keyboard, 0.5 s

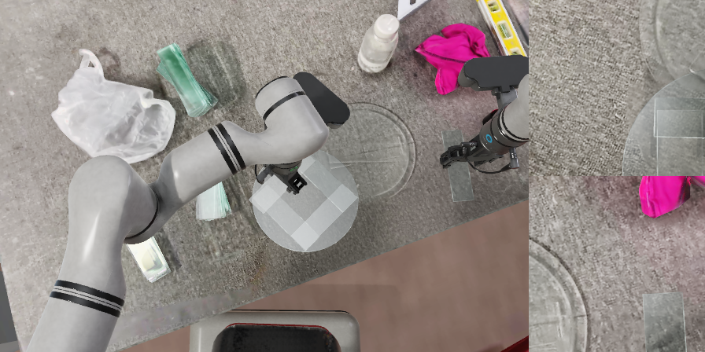R 342 846 229, 0 100 1, 100 0 6, 51. L 13 837 195, 0 100 0, 72 0 -69, 38. Camera 880, -2 97 23, 100 2 0

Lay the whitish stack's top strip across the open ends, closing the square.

R> d1 f2 w1 q1 L> f2 e2 x11
